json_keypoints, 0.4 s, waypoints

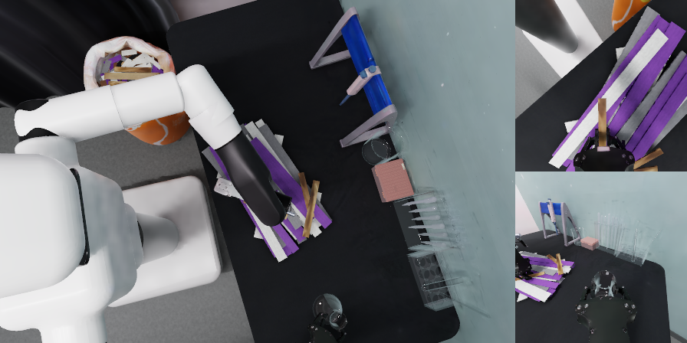R 488 -333 139, 78 57 -26, 59 -81 0, 39. L 400 -11 31, 0 0 -100, 58 81 0, 17. Camera 347 -67 1154, 4 16 -99, 97 -24 0
{"right": {"points": [394.6, -401.3, 170.2, 471.0, -309.2, 139.2, 505.9, -357.3, 139.0]}, "left": {"points": [400.0, -11.8, 151.0, 411.1, 3.6, 31.1, 389.7, -26.5, 30.9]}}

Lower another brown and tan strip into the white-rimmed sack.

{"right": {"points": [394.7, -401.4, 170.2, 482.6, -325.2, 139.2, 494.4, -341.3, 139.2]}, "left": {"points": [371.1, 42.2, 190.0, 381.5, 57.0, 70.2, 361.9, 28.4, 69.9]}}
